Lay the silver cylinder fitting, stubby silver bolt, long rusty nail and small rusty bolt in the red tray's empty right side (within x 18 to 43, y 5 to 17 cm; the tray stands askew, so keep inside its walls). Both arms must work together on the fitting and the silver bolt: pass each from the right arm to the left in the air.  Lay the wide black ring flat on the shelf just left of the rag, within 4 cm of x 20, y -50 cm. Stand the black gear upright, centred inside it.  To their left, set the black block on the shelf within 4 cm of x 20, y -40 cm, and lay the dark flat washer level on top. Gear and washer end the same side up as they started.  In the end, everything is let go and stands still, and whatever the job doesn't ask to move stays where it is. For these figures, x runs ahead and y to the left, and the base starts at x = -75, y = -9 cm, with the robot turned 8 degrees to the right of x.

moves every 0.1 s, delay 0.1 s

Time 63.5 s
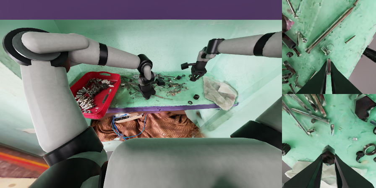C547 R594597369506600498525501597023e597519284 L511608336516598508540501408007e445522294

L498501499500500501493
L498501499500500501493
hold
hold
hold
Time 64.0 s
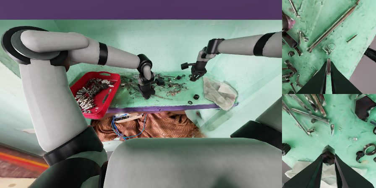C547 R594597369506600498525501597023e598519284 L511608336516598508540502408007e445521294

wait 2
R492499488 L500488500
R484498475500499500490 L500476500
R480497473 L501470501
R482494476501498500490 L491473508501504498493
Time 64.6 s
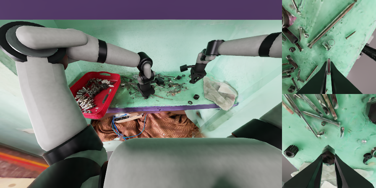C547 R590597362506600497525501597023e600516281 L510605336514599508540501408007e445519293

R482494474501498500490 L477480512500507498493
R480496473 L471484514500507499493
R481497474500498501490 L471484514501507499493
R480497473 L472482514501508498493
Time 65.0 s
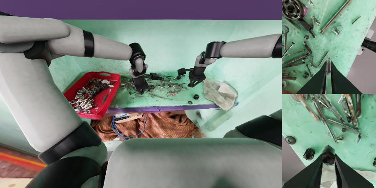C547 R584596352508600498522500598023e604513275 L501600339515599505532500405007e439515288

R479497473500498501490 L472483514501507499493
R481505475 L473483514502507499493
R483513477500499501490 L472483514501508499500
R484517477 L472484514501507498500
